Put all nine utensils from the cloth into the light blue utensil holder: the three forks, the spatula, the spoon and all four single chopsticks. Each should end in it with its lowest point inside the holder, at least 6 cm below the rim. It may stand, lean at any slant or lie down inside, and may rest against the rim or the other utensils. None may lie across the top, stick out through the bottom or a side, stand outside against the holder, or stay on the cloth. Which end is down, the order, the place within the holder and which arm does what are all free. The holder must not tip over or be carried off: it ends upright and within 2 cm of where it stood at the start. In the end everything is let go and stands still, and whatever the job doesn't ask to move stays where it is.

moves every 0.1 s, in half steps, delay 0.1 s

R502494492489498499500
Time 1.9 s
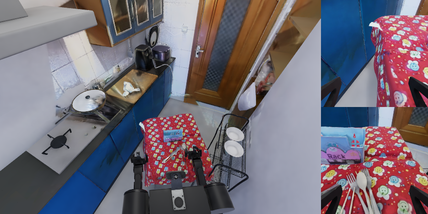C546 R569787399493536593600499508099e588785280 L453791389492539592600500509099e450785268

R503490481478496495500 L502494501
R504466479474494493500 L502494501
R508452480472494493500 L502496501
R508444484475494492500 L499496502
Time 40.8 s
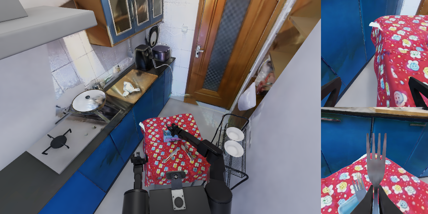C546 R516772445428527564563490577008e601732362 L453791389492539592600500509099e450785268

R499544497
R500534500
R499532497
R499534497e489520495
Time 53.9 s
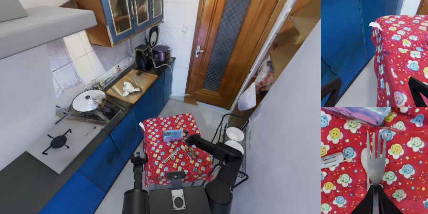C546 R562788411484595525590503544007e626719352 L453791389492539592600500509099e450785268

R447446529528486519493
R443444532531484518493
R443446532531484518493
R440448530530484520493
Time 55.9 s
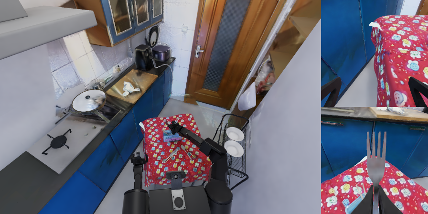C546 R516762444427529563562488577007e606729361 L453791389492539592600500509099e450785268

R504576505
R500548504
R494538504
R490534502
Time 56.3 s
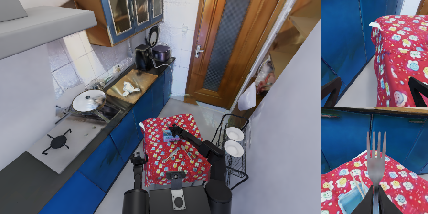C546 R519771444428528564563489576007e603733361 L453791389492539592600500509099e450785268

R491542500
R492540498
R491530500
R490526502
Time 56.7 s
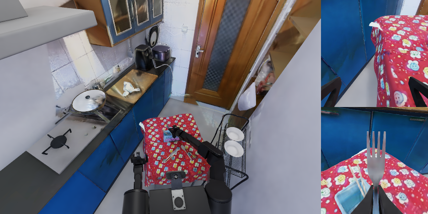C546 R520776445429529564564489576007e602734360 L453791389492539592600500509099e450785268

R487526500
R487528498
R488528496
R490526497
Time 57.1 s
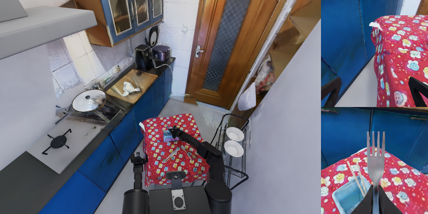C546 R519779445428528564564489576007e601735361 L453791389492539592600500509099e450785268

R491520500496500498514
R488512501498500499509
R488508501500500500507
R487508500
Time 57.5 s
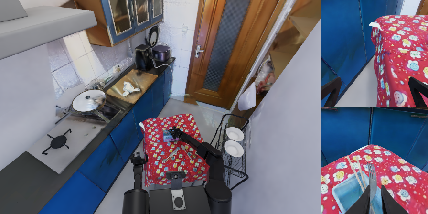C546 R520781444429529564564489576016e600736360 L453791389492539592600500509099e450785268

R487508498
R490506497
R497504501500500500514
R500502500500500500514
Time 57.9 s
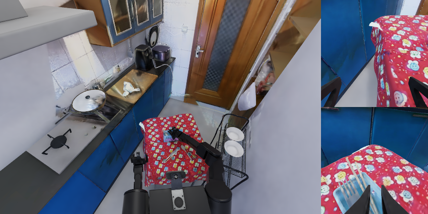C546 R518782444428529563563490577022e599736361 L453791389492539592600500509099e450785268

R500500500500500500508
hold
hold
hold
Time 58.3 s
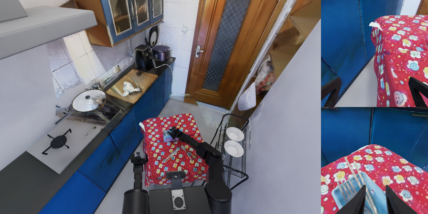C546 R518782444428529563564490576029e600736360 L453791389492539592600500509099e450785268

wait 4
R512488490490502493500
R523474481482506486500
R533446470481506488500
R548442468479508485500
R543450468480508485500
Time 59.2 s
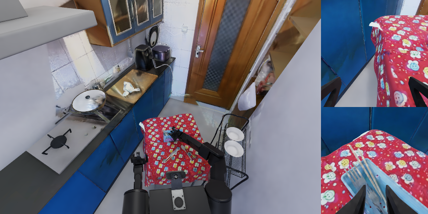C546 R524783437439552559567495574029e606734359 L453791389492539592600500509099e450785268

R532456472480506485500
R530474473479506485500
R537486476479508485500
R542498474477510484500
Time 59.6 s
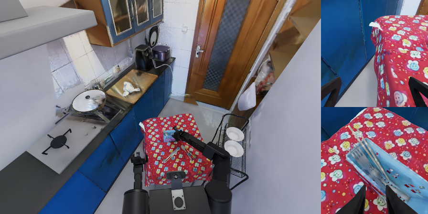C546 R531783430450570550571501570029e612731357 L453791389492539592600500509099e450785268

R542502474478510482500
R539502473478508482500
R538502474478508482500e511492497
R541504476478510482496e510494498
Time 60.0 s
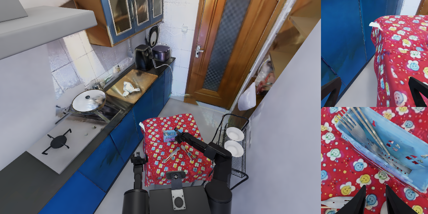C546 R538788422465586537576503565029e614730356 L453791389492539592600500509099e450785268

R541508476477510484500
R541510474476510481500
R545512474476512481500
R541510474476510481500
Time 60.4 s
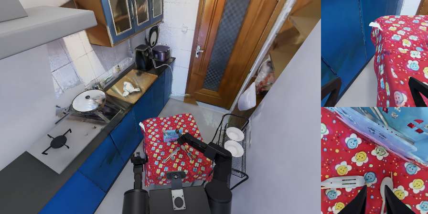C546 R546794415480596520581504558026e614729357 L453791389492539592600500509099e450785268

R542506479476510481500
R541508481476510481500
R543512482477512479500
R542520483474512480500
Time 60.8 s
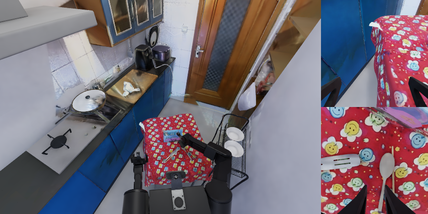C546 R554798407496600501585502552026e613728358 L453791389492539592600500509099e450785268

R531520487477510484500
R521510499488508489500e482470522
R510510507493506492500e481468524
R516506517498504490500
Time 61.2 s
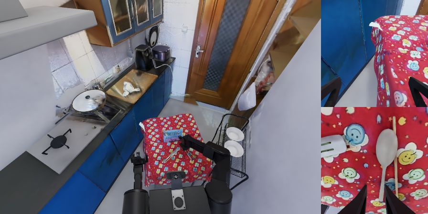C546 R558804402505599487587502548026e610727360 L453791389492539592600500509099e450785268

R506512514498506495500
R504512509497504496500
R504512506496504495500e480480517
R505510507e479474519
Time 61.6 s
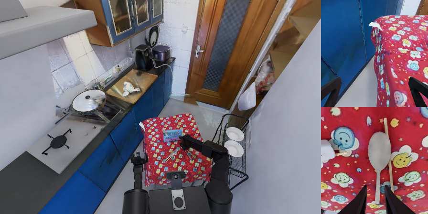C546 R558808401506598483589502546026e607726362 L453791389492539592600500509099e450785268

R510502516501500494500
R505494521501504498500
R501496516498504499500
R499494515
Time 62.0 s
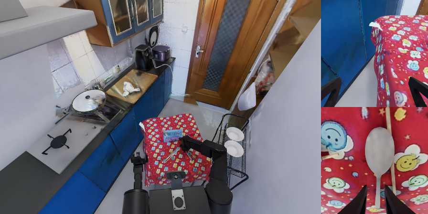C546 R560811402510598482589500546026e604725364 L453791389492539592600500509099e450785268

R500492513e493482510
R501490512e495482509
R504486518
R498484517
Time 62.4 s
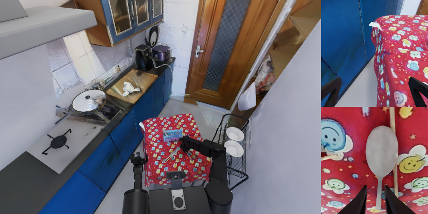C546 R560812401510597480589501545026e603724364 L453791389492539592600500509099e450785268

R498484517
R498488513
R498494508
hold
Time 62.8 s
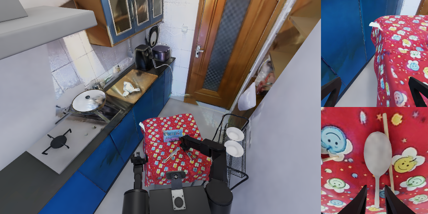C546 R560810403510598481589500545026e603723365 L453791389492539592600500509099e450785268

hold
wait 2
R503510499
R505520496
R504522493
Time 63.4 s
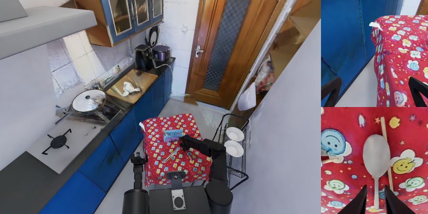C546 R560810404509598483589499545026e603723365 L453791389492539592600500509099e450785268

R503520490
R499520488e490498506
R500522487e488496505
R505516491498496495500
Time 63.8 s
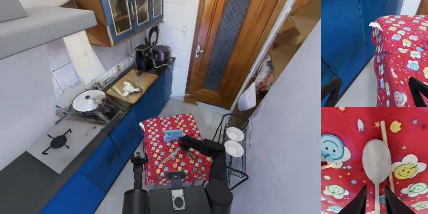C546 R559813403509598482589500545026e602723365 L453791389492539592600500509099e450785268

R505512498
R505512498501500498474
R505512496501500498474
R512512495499502497489
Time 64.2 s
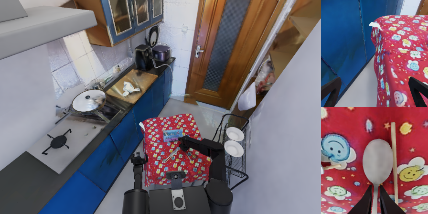C546 R558813403508598482589501546008e601723366 L453791389492539592600500509099e450785268

R514512494499502497493
R514512494499502497493
R514512494499502497493
R515496497
R515478497
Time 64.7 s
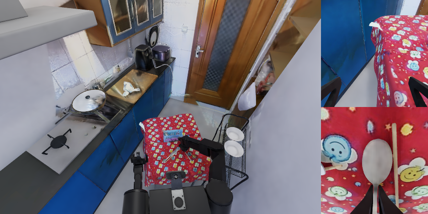C546 R558813403509598482589500546008e602721366 L453791389492539592600500509099e450785268

R506442496509496505493
R502410501520490515493
R495396504526488520493
R485396508529488522493e568446477
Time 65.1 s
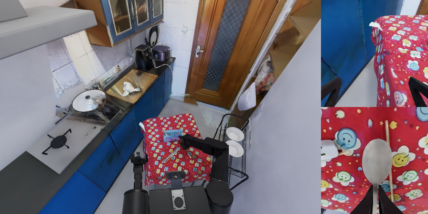C546 R559799405503600494588500548008e608716364 L453791389492539592600500509099e450785268

R481436497518488514493
R493474487504492505493
R504502488
R507504490
